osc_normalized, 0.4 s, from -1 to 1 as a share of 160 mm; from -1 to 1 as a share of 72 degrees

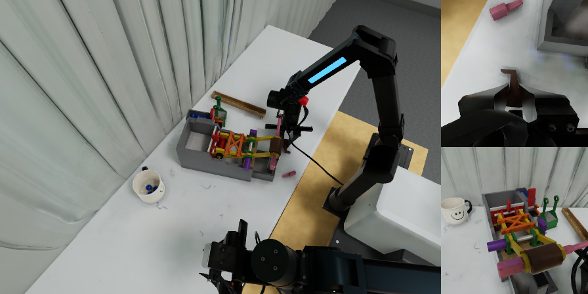R 289 -147 18, -20 34 -92, 88 48 -2, 15. L 262 380 284, 78 37 -51, -43 90 0, 44. Camera 192 420 874, 30 -42 -86, -83 -56 -1

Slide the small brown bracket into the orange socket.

[-0.010, -0.013, 0.096, 0.010, 0.002, -0.006, 1.00, 0.088, -0.104, -0.024, -0.026, 0.047, -0.102, -0.06]
